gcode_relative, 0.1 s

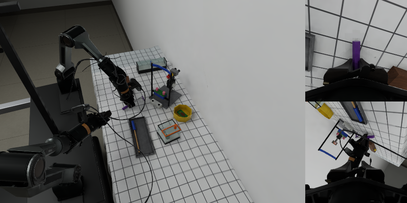R 173 -82 158, 66 68 -30, -71 44 -55, 24. L 299 69 25, 20 7 -98, -31 95 1, 12. Camera 199 -694 836, 20 67 -72, 96 -28 0

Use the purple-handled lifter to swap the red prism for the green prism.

T1 G91 G1 X0.0 Y0.0 Z0.0 A0.0 B0.0 C0.0 S25.4
T2 G91 G1 X-5.6 Y0.0 Z9.5 A-0.9 B1.2 C0.1 S0.0
